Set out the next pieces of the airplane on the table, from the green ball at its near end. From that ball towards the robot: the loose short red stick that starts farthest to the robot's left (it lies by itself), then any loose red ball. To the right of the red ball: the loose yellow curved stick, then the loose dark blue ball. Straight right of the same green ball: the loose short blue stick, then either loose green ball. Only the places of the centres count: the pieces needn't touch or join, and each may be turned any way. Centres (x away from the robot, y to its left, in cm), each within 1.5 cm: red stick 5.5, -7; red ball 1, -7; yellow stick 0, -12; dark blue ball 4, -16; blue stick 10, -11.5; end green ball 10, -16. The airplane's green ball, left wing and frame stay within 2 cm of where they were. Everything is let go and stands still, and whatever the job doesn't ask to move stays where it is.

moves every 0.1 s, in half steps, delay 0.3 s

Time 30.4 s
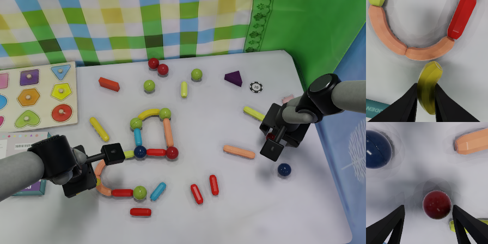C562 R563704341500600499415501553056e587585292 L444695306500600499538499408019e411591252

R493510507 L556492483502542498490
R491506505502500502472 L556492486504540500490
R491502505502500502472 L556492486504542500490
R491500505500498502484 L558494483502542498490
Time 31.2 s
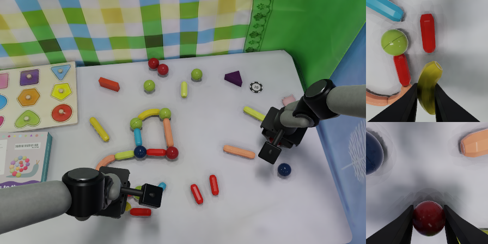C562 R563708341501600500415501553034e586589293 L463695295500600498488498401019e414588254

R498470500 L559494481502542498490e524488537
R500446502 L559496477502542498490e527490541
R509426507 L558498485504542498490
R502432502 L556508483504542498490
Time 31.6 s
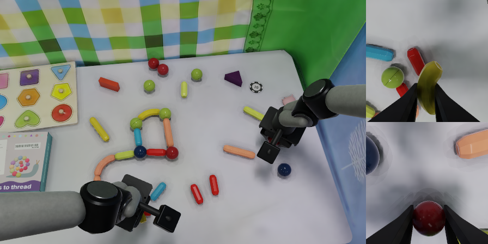C562 R561707341499600500415499552034e586588293 L474694289500600499458499409019e417587259

R495446495 L557514479502542498490
R497472492 L542530483500538498490
R504488498 L529540491502530498490
R508498497 L514534498502518500490
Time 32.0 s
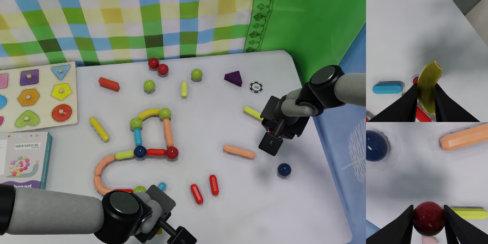C562 R560695342499600501414499551034e587581290 L485696283500600500434500424019e422587267

R508498497 L515528494500510498490
R508498499 L510526503502506496490
R506496501 L508526503e494534501
L508522501e492532499
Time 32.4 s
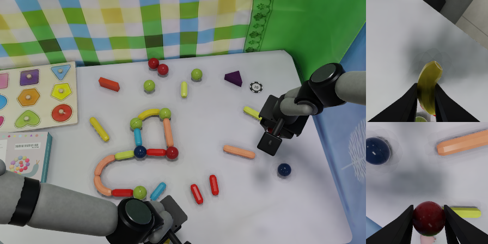C562 R559693341499600501414498551034e588579289 L489701281499600499423499436019e426591273

L506518499
L502514504
L505510505
L507508505
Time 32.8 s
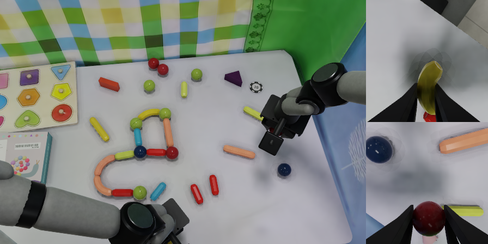C562 R560693341499600501414499552034e588578288 L490707281500600500422500438019e426596275

L505504507e491514493
L499502510e487512488
L495502505
hold
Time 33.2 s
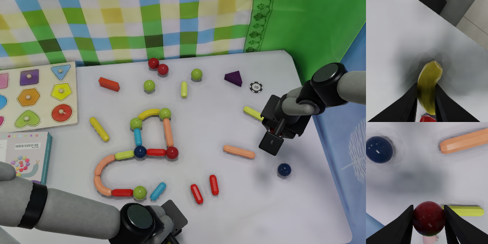C562 R560693341499600501414499552034e588578288 L489708280500600499422499437019e426598275

L506500503
L506500503
L506498503
L504498502
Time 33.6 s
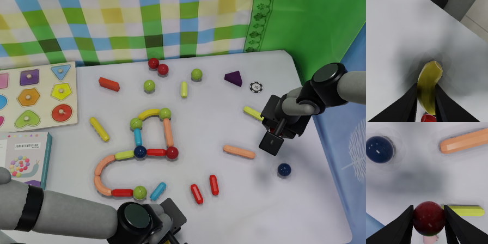C562 R560693341499600501414499552034e588578288 L488709282500600500422500438019e424599273

hold
hold
hold
hold
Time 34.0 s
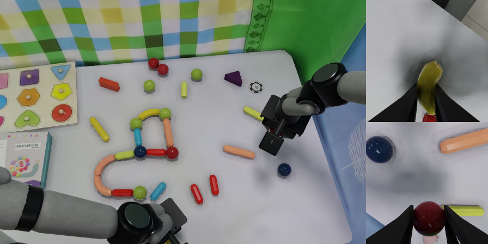C562 R560693341499600501414499552034e588578288 L489709282501600500421501438019e424599273

L500500500500500500515
L500500500500500500515
L500500500500500500511
hold
R490502485 L500492500
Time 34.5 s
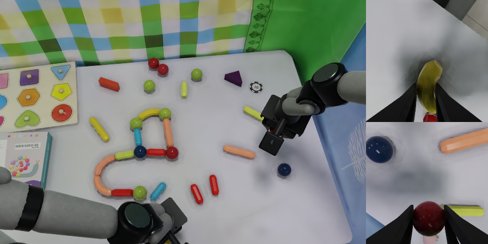C562 R560693341499600501414499552034e588578288 L489709282501600501421501438026e424599273

R481500470 L500484500
R467500452 L500462500
R464498449 L500444504e485462474
R460496447 L485444526502496502526e480458465
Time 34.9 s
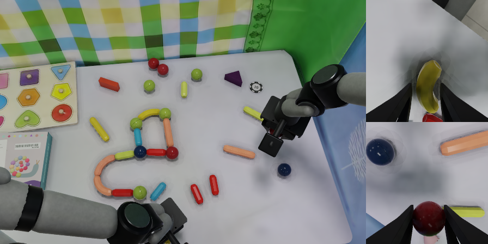C562 R559693339500600500414500552034e588578288 L489708282501600500421501438032e424598273

R460496449e514496486 L471456545504492502526
R458498451e516500488 L461468560504490500514
R457500453 L459478558502490500500
R454502450 L456484563504488502500
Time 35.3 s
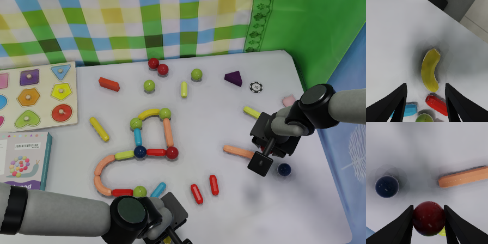C562 R552693328500600500414500552034e589575285 L489699284501600500422501438049e421593268

R454500448 L460486564502488502500
R454500450 L464488564502490500500
R447498455e501514508 L464490564502490500500
R445500455e501518512 L468490565502490500500
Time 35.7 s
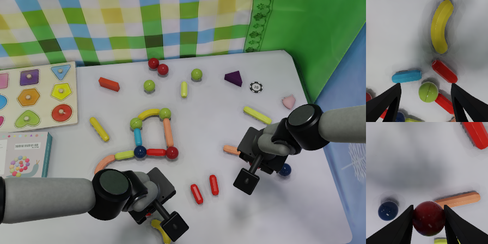C562 R545693319499600501415499553034e590575283 L483695295501600503425503434057e419588264

R441502453 L472492565502490500500
R445502455 L476494564502490500500
R437502454 L481496562500490500500
R435502456 L489498563500490498500
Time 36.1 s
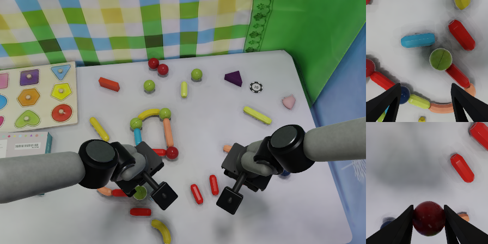C562 R535693309500600501415500553034e590576285 L475691311501600506430505429057e419587264

R432500458 L488500565500490498500
R432500458 L492502564500492498500
R432502460 L494502564500492498500
R430500462 L498500564500492498500
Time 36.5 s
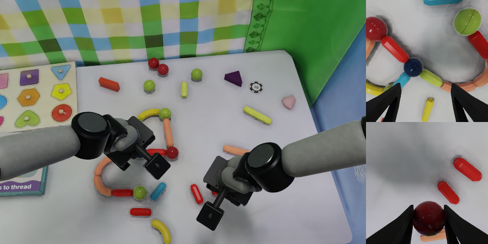C562 R524693301501600501415500553034e585580291 L470690326500600508435506424057e420588267

R428500461 L500502564500492498500
R428500463 L506502565500492498500
R428500463 L509504563500492498500
R425500467 L512504566500492498500
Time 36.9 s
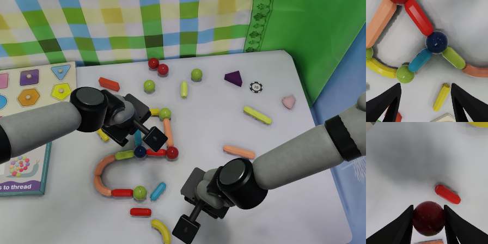C562 R512693295501600502415500553034e577585297 L468689340500599510440508421057e423592273

R425500469 L512506566500492498500
R427500473 L516506566502492496500
R427500473 L519508565502492496500
R424502475 L521510565500492498500
